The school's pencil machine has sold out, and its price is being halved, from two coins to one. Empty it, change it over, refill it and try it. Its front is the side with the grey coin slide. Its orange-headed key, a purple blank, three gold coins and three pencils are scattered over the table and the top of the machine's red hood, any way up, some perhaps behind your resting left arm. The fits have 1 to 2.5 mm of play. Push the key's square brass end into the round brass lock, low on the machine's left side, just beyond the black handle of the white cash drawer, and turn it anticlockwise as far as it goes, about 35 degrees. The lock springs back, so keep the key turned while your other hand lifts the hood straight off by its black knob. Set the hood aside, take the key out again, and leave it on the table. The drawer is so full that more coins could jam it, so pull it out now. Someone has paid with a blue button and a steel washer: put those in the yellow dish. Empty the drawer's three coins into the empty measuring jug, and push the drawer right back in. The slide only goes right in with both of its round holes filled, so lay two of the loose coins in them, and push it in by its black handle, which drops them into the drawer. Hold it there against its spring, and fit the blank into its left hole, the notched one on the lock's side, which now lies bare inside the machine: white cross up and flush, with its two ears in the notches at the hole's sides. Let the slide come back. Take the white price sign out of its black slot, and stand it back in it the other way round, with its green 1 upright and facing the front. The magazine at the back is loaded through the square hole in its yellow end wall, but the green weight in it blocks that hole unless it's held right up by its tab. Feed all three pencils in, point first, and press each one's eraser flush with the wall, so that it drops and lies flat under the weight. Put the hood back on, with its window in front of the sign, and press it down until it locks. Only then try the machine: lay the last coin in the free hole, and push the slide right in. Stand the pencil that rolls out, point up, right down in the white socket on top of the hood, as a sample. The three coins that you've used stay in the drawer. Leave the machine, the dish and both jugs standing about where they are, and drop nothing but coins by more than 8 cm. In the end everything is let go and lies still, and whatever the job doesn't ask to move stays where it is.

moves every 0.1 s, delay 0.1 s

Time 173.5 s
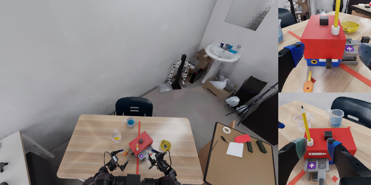C548 R522753328438517576577499563030e571730239 L481772329578502562562498422080e423735263

hold
hold
hold
hold
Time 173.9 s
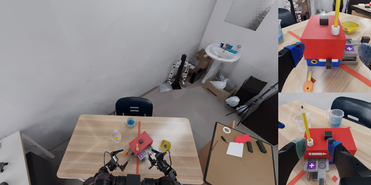C548 R522753328438517576577499563030e571730239 L481772329578502562562498422080e423735263

done
